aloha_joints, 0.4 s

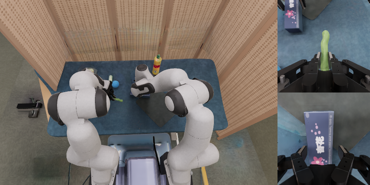R joints 10 28 16 -120 -12 146 88, 517 4 49, -2 0 -100, -99 15 2, 66. L joints -8 12 15 -138 -43 130 98, 448 214 93, -10 -50 -86, -98 21 -1, 15. Camera -102 42 1176, 48 -2 -87, 0 -100 2
[-0.140, 0.202, 0.257, -2.408, -0.753, 2.261, 1.708, 0.18, 0.183, 0.484, 0.271, -2.101, -0.210, 2.543, 1.531, 0.77]

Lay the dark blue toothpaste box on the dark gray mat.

[-0.140, 0.202, 0.257, -2.408, -0.753, 2.261, 1.708, 0.00, 0.195, 0.505, 0.256, -2.098, -0.238, 2.578, 1.544, 0.77]
